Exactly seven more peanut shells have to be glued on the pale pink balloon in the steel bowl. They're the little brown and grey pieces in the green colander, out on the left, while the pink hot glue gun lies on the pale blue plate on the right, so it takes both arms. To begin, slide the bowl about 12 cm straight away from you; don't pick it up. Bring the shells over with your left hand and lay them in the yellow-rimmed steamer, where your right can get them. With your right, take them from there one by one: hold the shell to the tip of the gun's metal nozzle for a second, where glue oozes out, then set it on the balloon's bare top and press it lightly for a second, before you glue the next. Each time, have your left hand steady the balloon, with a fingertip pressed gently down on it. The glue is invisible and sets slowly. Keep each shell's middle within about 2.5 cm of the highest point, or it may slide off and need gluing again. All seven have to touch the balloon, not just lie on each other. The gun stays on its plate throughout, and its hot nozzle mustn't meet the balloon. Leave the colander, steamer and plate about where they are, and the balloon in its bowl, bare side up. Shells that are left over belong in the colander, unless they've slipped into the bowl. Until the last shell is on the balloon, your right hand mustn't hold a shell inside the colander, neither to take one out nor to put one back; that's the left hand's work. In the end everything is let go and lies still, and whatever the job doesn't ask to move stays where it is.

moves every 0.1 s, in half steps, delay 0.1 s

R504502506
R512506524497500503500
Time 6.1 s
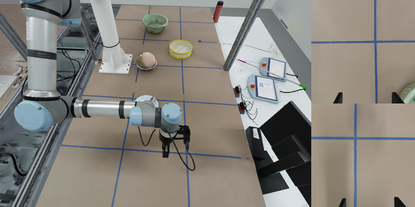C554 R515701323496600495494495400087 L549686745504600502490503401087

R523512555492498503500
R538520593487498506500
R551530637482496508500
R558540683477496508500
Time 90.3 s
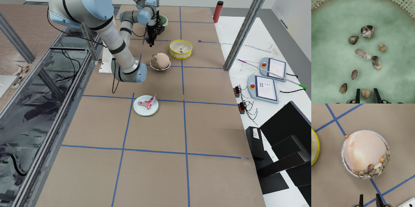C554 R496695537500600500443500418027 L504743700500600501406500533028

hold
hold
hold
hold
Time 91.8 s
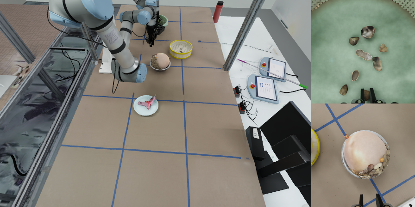C554 R496695537500600500443500418027 L504743699500600500406500533013

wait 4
L500470500
L500440500
L507406481500492500490
L517380464500484500490
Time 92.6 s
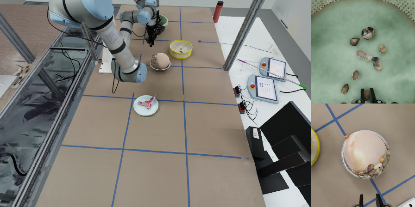C554 R496695537500600500443500418027 L505741699500600500406500533013

L529376432500470500490
L540380406500460500490
L547386387500452500490
L554390375500448500490
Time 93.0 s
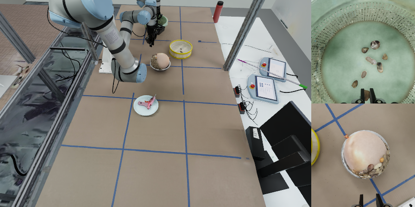C554 R496695537500600500443500418027 L508725691500600500402500521013

L557392370500446500490
L557394368500446500490
L557394368500446500490
L556394365498446499490
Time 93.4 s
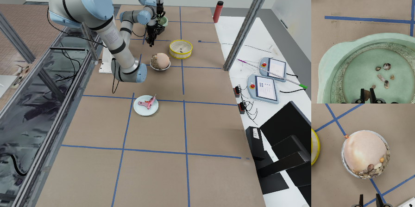C554 R496695537500600500443500418027 L514715677499600500400499501013

L556394365499446497490
L556394365501446498490
L558394366501446498490
L557394368500444500490
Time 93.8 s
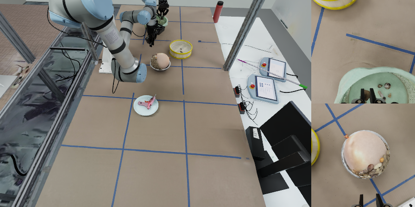C554 R496695537500600500443500418027 L521702661500600500402500479013

L557396368500444500490
L557396368500444500490
L542420400500458500490
L528444431500472500490
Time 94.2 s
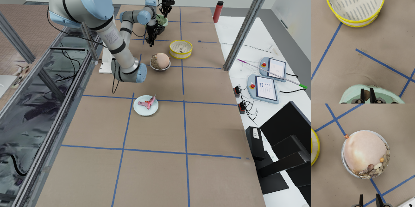C554 R496695537500600500443500418027 L529689643499600500411500455013

L516466461500484500490
L507482481500492500490
L504490491
L501494496
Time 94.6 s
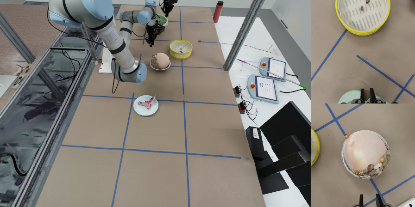C554 R496695537500600500443500418027 L531685638499600500414499449013

hold
hold
hold
hold
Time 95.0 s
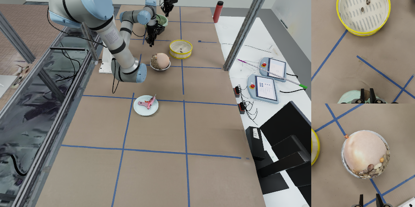C554 R496695537500600500443500418027 L531685638499600500414500449013

hold
L509510495
L527534474
L556568441
L586608399
L606644355
L617670316
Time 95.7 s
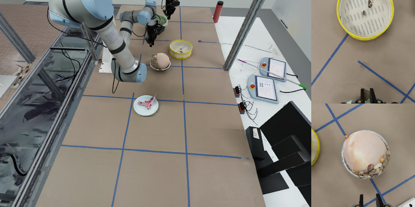C554 R496695537500600500443500418027 L537691632500600500414500449013

L590640344
L584648323
L571652307
L552620342
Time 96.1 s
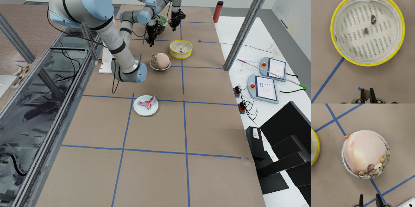C554 R496695537500600500443500418027 L551711610500600500414500449013

L545624328
L532616330
L523608335
L515588361
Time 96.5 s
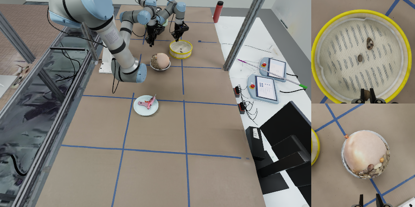C554 R496695537500600500443500418027 L556726589500600500414500449013

L506560403
L500538440
L498520467
L499512482
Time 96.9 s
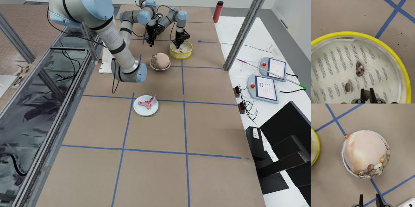C554 R496695537500600500443500418027 L557732579500600500414500449013

L497506490
L498504495
L497504497
L496502499
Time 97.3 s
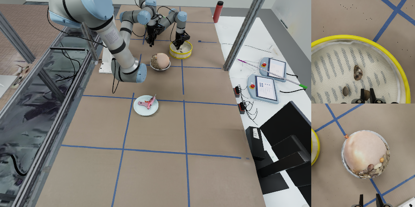C554 R496695537500600500443500418027 L557733577499600500414500449013

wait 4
L502510501
L502524501
L501524503500500500514
L501520503500500500512
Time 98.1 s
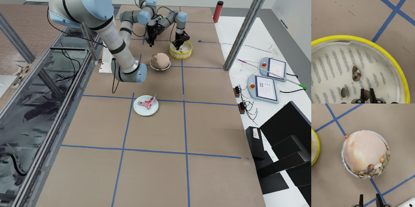C554 R496695537500600500443500418027 L557735577499600500414500449013

L500512500500500500512
L500508500500500500512
L500504500500500500506
hold
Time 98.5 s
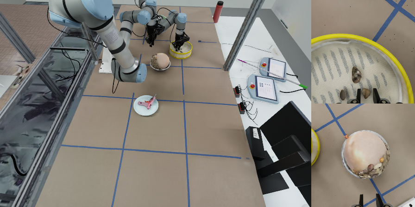C554 R496695537500600500443500418027 L557736577499600500414500449025

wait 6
L495478513500506500500
L490456526500510500500
L474432559500524500500
L464414589500536500500
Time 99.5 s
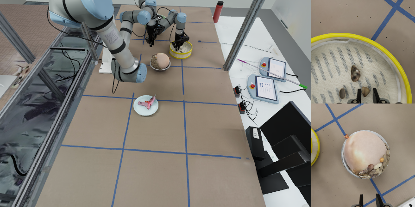C554 R496695537500600500443500418027 L556734579499600500413499451025

L455404613500546500500
L449398628500554500500
L443394637500558500500
L458418606500544500500
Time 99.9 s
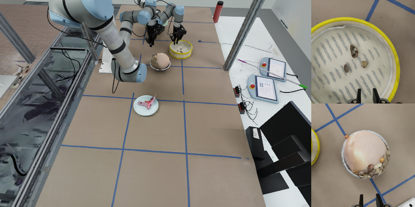C554 R496695537500600500443500418027 L551724590499600500406499467025

L455418607500544500500
L454416611500546500500
L449408622498550499500
L443400630498554499500
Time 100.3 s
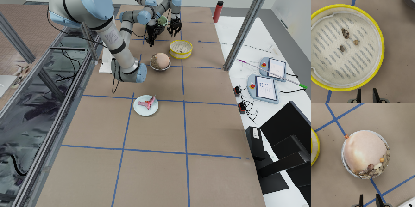C554 R496695537500600500443500418027 L545713605499600500401499489025

L441396636498558499500
L454420604500544500500
L453418606501546498500
L452416610501546498500
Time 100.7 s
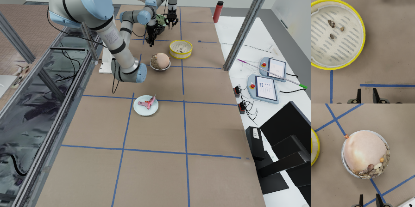C554 R496695537500600500443500418027 L538702620499600500401499510025

L448408619500550500500
L443400630500554500500
L442396634500556500500
L441396638500558500500
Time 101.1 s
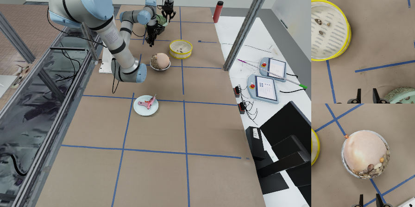C554 R496695537500600500443500418027 L533692632500600500404500528025

L454420604500544500500
L467444571500530500500
L482468540500518500500
L489482522500508500500
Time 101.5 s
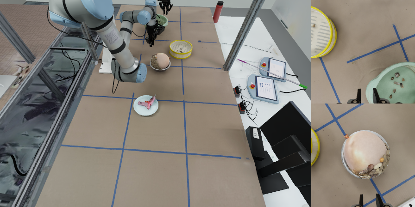C554 R496695537500600500443500418027 L527683645500600500411500546025

L496490511
L498494506
L499496504
hold
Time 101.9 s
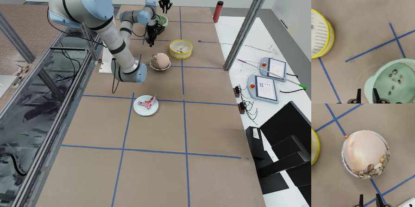C554 R496695537500600500443500418027 L526681647500600500413500549025

hold
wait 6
L502508501
L503526510
L502552522
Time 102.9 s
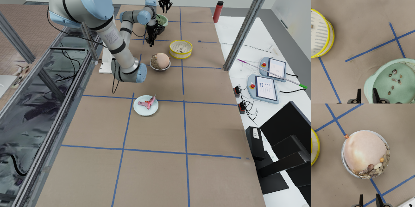C554 R496695537500600500443500418027 L527681647500600500413500549025

L499582540
L493612560
L484638582
L472658601
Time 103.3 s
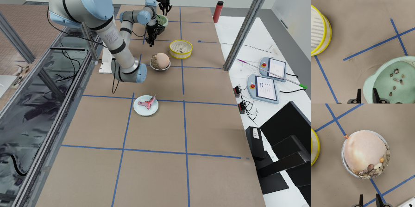C554 R496695537500600500443500418027 L527691652500600500413500549025

L459668619
L444670635
L430662647
L420648651
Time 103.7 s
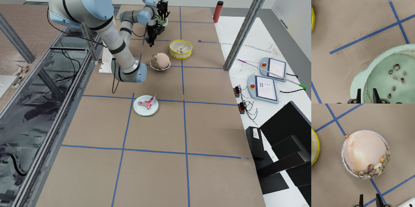C554 R496695537500600500443500418027 L522712666500600500413500549025

L414630651
L416606639
L424582620
L441558593
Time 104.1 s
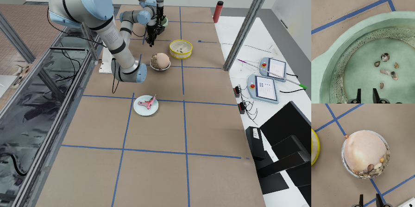C554 R496695537500600500443500418027 L514725681500600500413500549025

L460536562
L474520537
L486510520
L492504510
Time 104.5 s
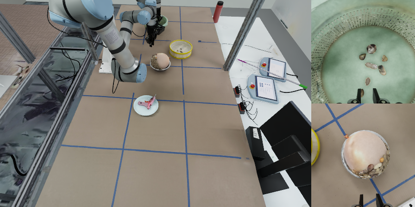C554 R496695537500600500443500418027 L508731690500600500413500549025

L495502507
L499500504
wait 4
L498510499
L497518497
L498526495
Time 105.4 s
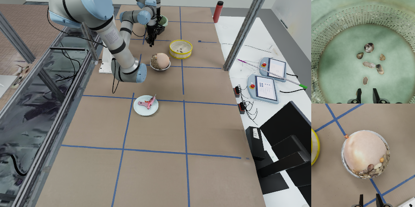C554 R496695537500600500443500418027 L507731691500600500413500549025

L497530490
L498530488
L497528490
L499526491
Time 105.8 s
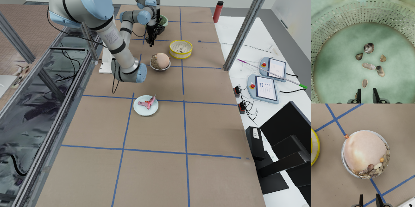C554 R496695537500600500443500418027 L507735691500600500413499549025

L499524491
L499522491
L499520491
L499518491
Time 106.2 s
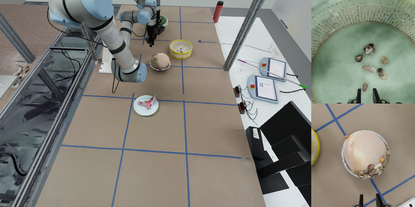C554 R496695537500600500443500418027 L506737690500600500413499549025

L500516494
L500514494
L500512494
L500512494
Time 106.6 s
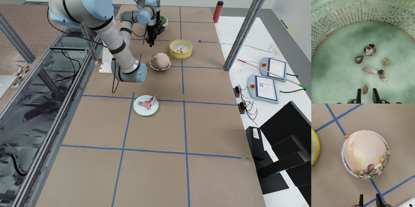C554 R496695537500600500443500418027 L506740690500600500413499549025

L501510496
L501510496
L501508496
L501508496
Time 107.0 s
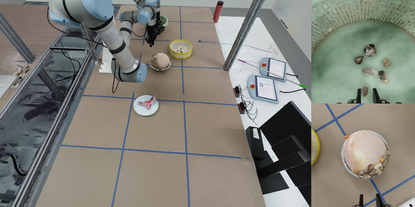C554 R496695537500600500443500418027 L506741690500600501413499549025

L502508494
L502508494
L500510494
L500508494
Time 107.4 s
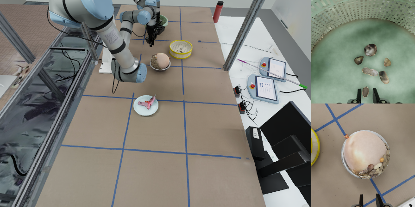C554 R496695537500600500443500418027 L506742690500600501413499549025

L500508496
L501508496
L501506496
L501506496
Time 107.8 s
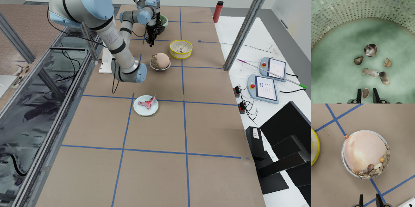C554 R496695537500600500443500418027 L506743690500600501413499549025

L502506494
L502504494
L500504494
L500502494
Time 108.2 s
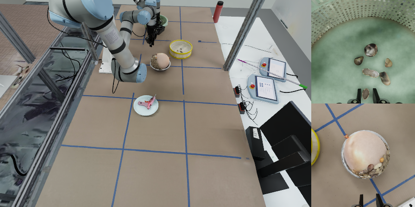C554 R496695537500600500443500418027 L506743690500600500413499549025

L500502496
L501502496
hold
hold
hold
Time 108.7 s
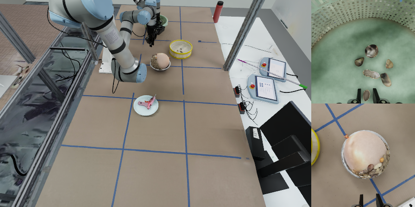C554 R496695537500600500443500418027 L506743689500600500413500549025

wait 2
L499498502500500500475
L499498502500500500475
L500498500500500500475
hold
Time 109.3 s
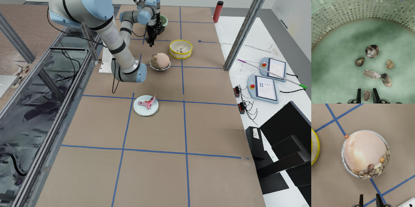C554 R496695537500600500443500418027 L506743689500600500413500549018

L500498500500500500488
L499498502500500500490
L499500502500500500490
L499500502500500500490
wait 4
L506476491500496500490
L509452484500492500490
L521418463500476500490
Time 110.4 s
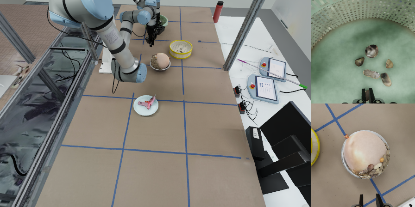C554 R496695537500600500443500418027 L507743689500600500413500549010

L532392446500464500490
L540374432500452500490
L546362422500446500490
L551356415500442500490
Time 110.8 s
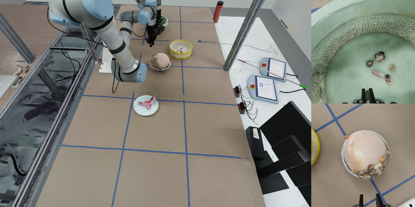C554 R496695537500600500443500418027 L510731684500600500407500537010

L553352411500440500490
L553350411500440500490
L553350411500440500490
L553350411500440500490
